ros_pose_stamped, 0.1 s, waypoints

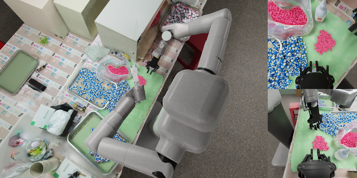R 258 -247 73, 1 85 -53, 100 -1 0, 15. L 280 -87 37, 20 -24 -95, -77 -63 -1, 13. Camera 147 189 1106, 14 -26 -96, -88 -48 0
right_pose: {position: {x: 0.2582, y: -0.2470, z: 0.0732}, orientation: {x: -0.620, y: -0.617, z: -0.345, w: 0.341}}
right_gripper: {position: 0.0151}
left_pose: {position: {x: 0.2800, y: -0.0867, z: 0.0371}, orientation: {x: 0.892, y: -0.424, z: 0.145, w: 0.064}}
left_gripper: {position: 0.0128}

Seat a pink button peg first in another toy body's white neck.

right_pose: {position: {x: 0.2577, y: -0.2462, z: 0.0732}, orientation: {x: -0.619, y: -0.616, z: -0.349, w: 0.341}}
right_gripper: {position: 0.0148}
left_pose: {position: {x: 0.2579, y: -0.0668, z: 0.0371}, orientation: {x: 0.875, y: -0.419, z: 0.218, w: 0.107}}
left_gripper: {position: 0.0134}
